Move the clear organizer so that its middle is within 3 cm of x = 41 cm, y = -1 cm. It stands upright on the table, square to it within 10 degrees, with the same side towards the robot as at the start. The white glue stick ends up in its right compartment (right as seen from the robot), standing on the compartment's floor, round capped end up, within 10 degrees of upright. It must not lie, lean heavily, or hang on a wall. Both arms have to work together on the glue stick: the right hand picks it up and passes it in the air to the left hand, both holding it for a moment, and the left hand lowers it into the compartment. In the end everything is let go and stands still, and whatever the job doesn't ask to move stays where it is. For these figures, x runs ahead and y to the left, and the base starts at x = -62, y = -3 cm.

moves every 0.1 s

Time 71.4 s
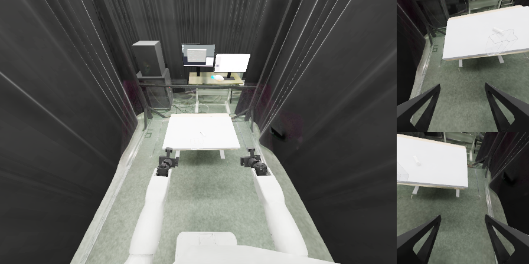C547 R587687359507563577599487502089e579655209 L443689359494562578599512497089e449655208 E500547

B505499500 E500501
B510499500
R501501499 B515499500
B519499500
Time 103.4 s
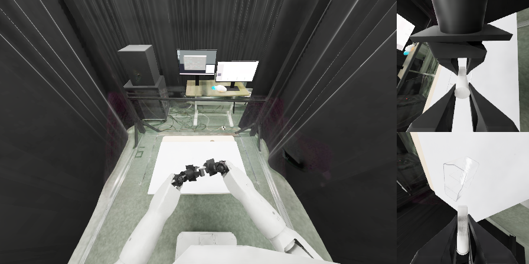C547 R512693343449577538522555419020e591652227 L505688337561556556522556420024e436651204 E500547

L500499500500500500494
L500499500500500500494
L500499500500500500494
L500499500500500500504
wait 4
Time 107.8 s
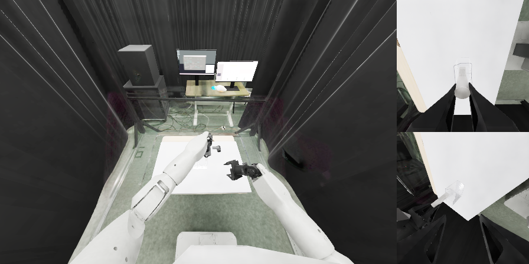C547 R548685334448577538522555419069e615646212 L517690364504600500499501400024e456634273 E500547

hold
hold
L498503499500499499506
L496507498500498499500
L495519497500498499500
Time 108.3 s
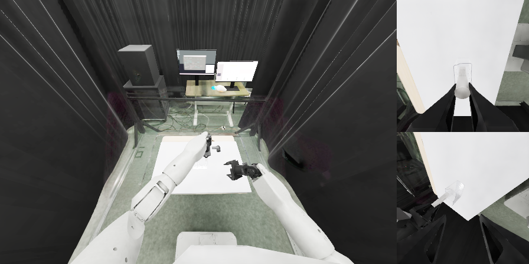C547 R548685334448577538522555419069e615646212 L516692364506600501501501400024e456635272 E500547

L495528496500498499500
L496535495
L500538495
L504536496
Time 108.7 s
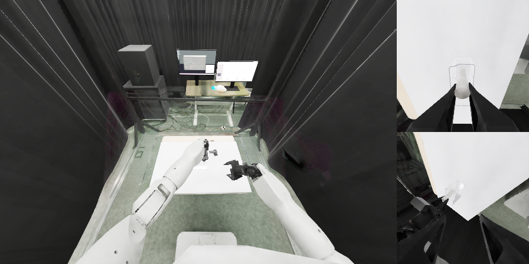C547 R548685334448577538522555419069e615646212 L513704364506600501503501400024e457637269 E500547

L506532498
L504526499
L502521499
L502513499
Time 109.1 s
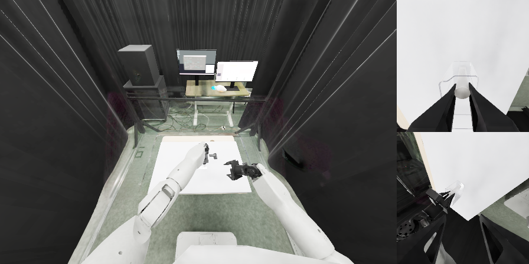C547 R548685334448577538522555419069e615646212 L514716363506600500503500400024e462637269 E500547

L503507499
L503502500
hold
L501499501500501500514
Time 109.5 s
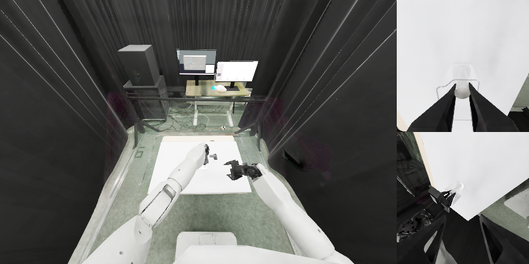C547 R548685334448577538522555419069e615646212 L514717363506600500503500400026e463637269 E500547

L501499501500501500508
hold
hold
hold
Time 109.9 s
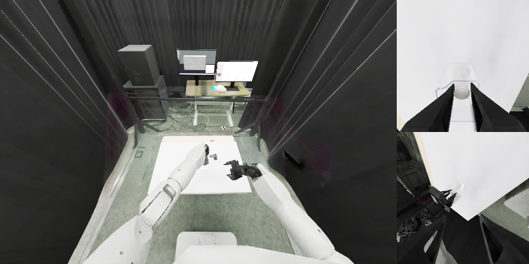C547 R548685334448577538522555419069e615646212 L514718362506600500502500400032e464637269 E500547

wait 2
L500493500
L500488500
L499478501
L498470501
L491464500501499499500
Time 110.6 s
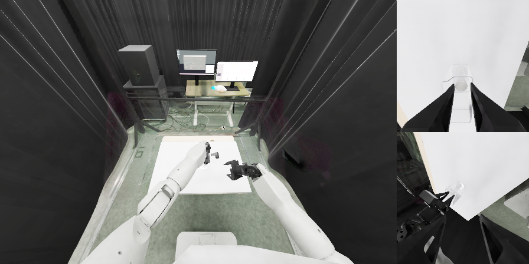C547 R548685334448577538522555419069e615646212 L517709362508600499502499400032e460638268 E500547

L485462500501498498500
L478465495501497496500
L473468492501497495500
L476479489500498496540e466499490
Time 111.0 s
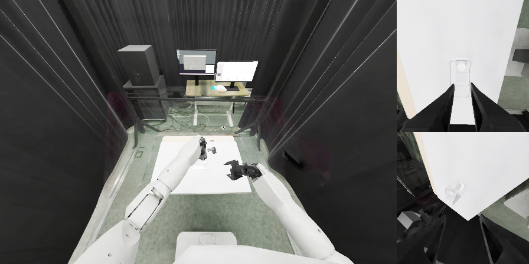C547 R548685334448577538522555419069e615646212 L510694361515599501504501400039e450638266 E500547

L482487491499498497540e474498493
L490493495499499499526
L495496499500499500507
L502498499
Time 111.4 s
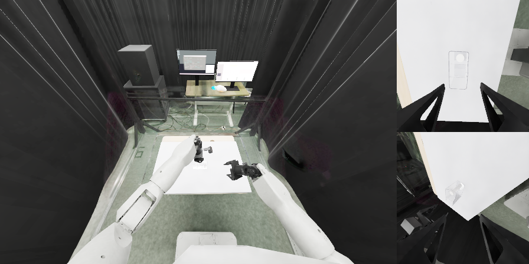C547 R548685334448577538522555419069e615646212 L505692360516599501506500400071e444638265 E500547

L502498498
L501499498
L501499499
hold
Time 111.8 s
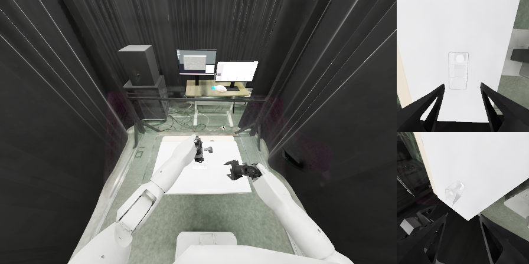C547 R548685334448577538522555419069e615646212 L505692360516599501506500400071e444638265 E500547

hold
hold
hold
hold
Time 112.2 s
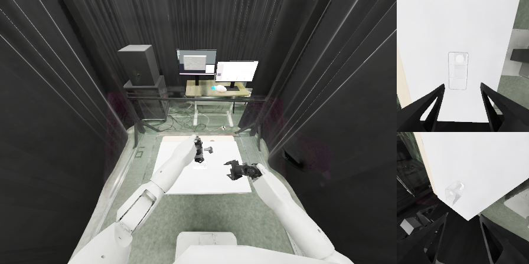C547 R548685334448577538522555419069e615646212 L505692360516599501506500400071e444638265 E500547

hold
hold
hold
hold
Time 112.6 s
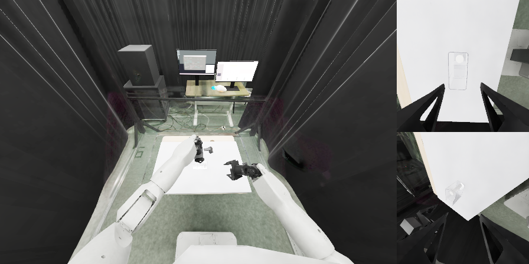C547 R548685334448577538522555419069e615646212 L505692360516599501506500400071e444638265 E500547

hold
hold
hold
hold
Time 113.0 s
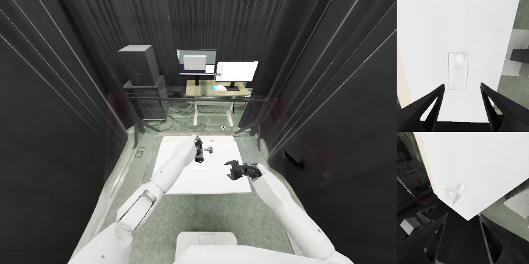C547 R548685334448577538522555419069e615646212 L505692360516599501506500400071e444638265 E500547

done
